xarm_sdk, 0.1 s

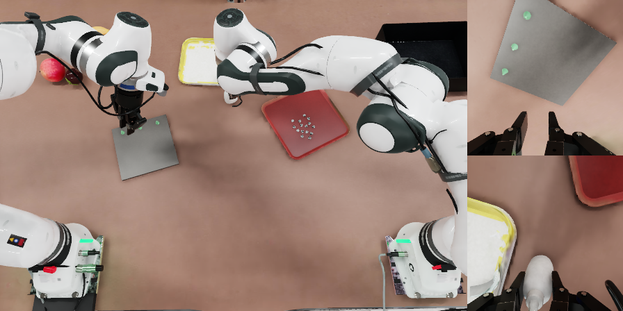R 518 37 47, -1 0 -100, -97 -25 1, 35. L 333 349 153, -30 30 -91, -70 -72 0, 29. Camera -93 15 1045, 35 1 -94, 0 -100 -1
right.set_servo_cartesian([517.9, 37.4, 47.1, 179.7, 0.1, -75.2])
right.set_gripper_position(332)
left.set_servo_cartesian([333.5, 348.7, 152.6, 179.9, 25.1, -44.3])
left.set_gripper_position(276)

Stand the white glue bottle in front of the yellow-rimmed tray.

right.set_servo_cartesian([520.4, 37.4, 48.1, 179.8, 0.0, -75.3])
right.set_gripper_position(1)
left.set_servo_cartesian([333.5, 348.5, 152.7, 179.9, 25.1, -44.2])
left.set_gripper_position(277)
